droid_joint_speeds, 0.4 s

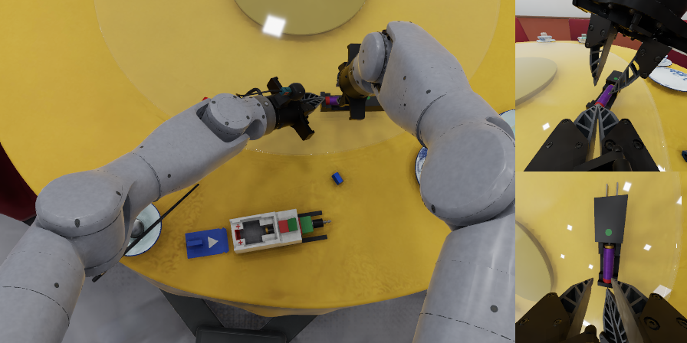R joints 0 -73 -55 -45 -124 3 -40, 596 -178 86, 24 20 -95, -96 -10 -26, 26. L joints 34 -88 3 -33 -65 -4 -16, 582 -141 64, 51 -73 -46, -82 -58 1, 0. Camera 130 -48 940, 31 3 -95, 8 -100 0

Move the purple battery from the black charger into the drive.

[-0.18, -0.05, 0.01, 0.18, -0.03, 0.05, 0.05, 0.69, 0.00, -0.01, 0.00, 0.01, 0.00, 0.00, 0.00, 1.00]
